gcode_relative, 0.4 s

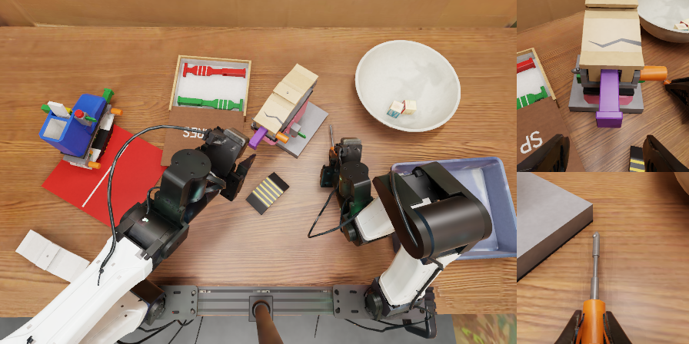R 356 -182 18, 86 4 -51, 4 -100 -2, 14. L 287 51 207, 71 -51 -49, -57 -82 3, 43. Camera 55 23 816, 30 -1 -95, 0 -100 1

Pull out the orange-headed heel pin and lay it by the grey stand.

T1 G91 G1 X-0.2 Y-0.9 Z0.3 A0.0 B0.2 C-0.2 S0.0
T2 G91 G1 X-0.1 Y-0.3 Z0.2 A0.0 B0.0 C0.0 S41.9
